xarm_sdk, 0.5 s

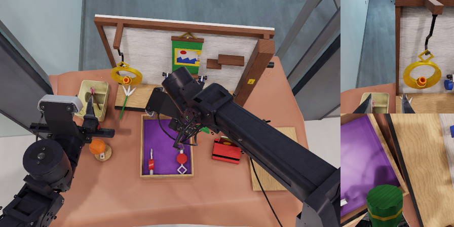R 389 -41 116, 29 12 -95, 88 -42 21, 26. L 383 184 250, 97 -11 -23, -12 -99 0, 27. Camera 126 -3 813, 37 0 -93, -3 -100 -1
right.set_servo_cartesian([389.3, -41.3, 116.4, 167.4, -13.4, 67.2])
right.set_gripper_position(263)
left.set_servo_cartesian([383.2, 183.8, 249.7, 179.9, -76.6, -6.6])
left.set_gripper_position(272)

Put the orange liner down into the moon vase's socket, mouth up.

right.set_servo_cartesian([390.1, 0.5, 91.6, 170.7, -3.2, 80.4])
right.set_gripper_position(0)
left.set_servo_cartesian([382.2, 182.9, 246.8, 180.9, -76.1, -8.0])
left.set_gripper_position(282)
